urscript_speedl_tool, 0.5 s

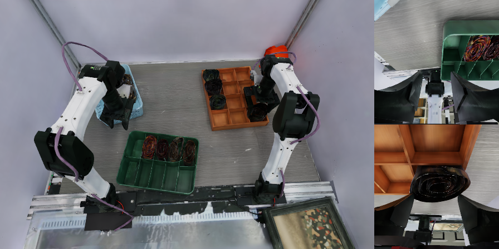R 340 793 487, -1 100 -4, 99 1 11, 87. L -261 699 357, 0 100 -2, 99 0 -14, 52. Camera 873, 1 89 46, 100 -1 0

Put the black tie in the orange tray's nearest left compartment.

speedl(in_tool([0.000, 0.000, 0.027, 0.00, 0.00, 0.00]), a=5) # right
rq_move(1) # right
speedl(in_tool([0.000, 0.000, 0.000, 0.00, 0.00, 0.00]), a=5) # left
rq_move(103) # left
